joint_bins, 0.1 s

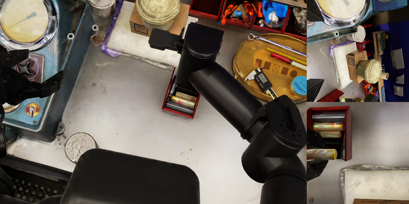R joints -61 -6 78 -60 17 54 70, 507 -31 79, 1 0 -100, 100 -3 1, 22. L joints 20 7 28 -152 -14 69 -57, 371 319 271, 77 -26 -58, -30 -95 4, 103. Camera 71 -36 1156, 29 8 -95, 27 -96 0

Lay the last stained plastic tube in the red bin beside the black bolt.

130 131 127 136 127 123 124 27 128 128 128 128 128 128 128 255
